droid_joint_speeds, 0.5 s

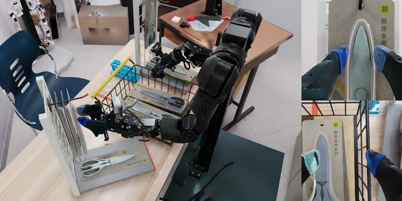R joints 4 10 -22 110 0 -24 -72, 320 -101 174, 63 -1 -78, -1 -100 1, 61. L joints -12 -9 -17 67 -12 27 -51, 348 366 343, 54 56 63, 72 -70 1, 34. Camera -96 742 965, 32 -62 -72, -89 -46 0

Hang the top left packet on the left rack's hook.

[0.01, -0.17, -0.16, -0.28, -0.07, -0.08, 0.21, 0.32, 0.00, 0.00, 0.00, -0.01, 0.00, 0.00, -0.01, 0.85]
